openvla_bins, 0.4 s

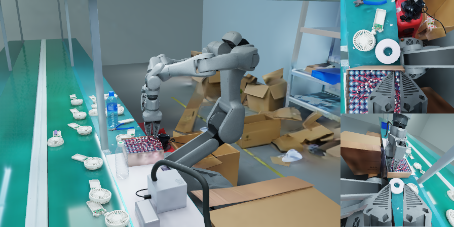R -136 -24 1925, -10 88 -47, -97 -20 -17, 43. L -102 133 1808, -3 90 43, 96 -8 25, 17. Camera 815, 0 -94 -34

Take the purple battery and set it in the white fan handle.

128 128 128 128 128 128 95 128 86 113 128 128 128 0
